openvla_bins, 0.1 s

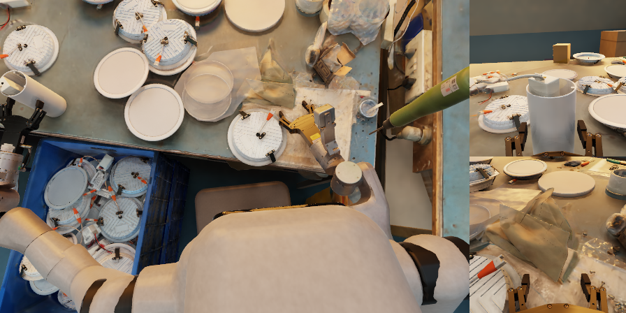R 176 -136 792, -39 -76 52, 91 -42 7, 70. L -559 -140 707, 14 -97 18, 99 14 -1, 70. Camera 778, 0 -18 -98

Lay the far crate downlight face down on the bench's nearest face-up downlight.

122 131 127 128 128 128 255 128 128 128 128 128 128 255
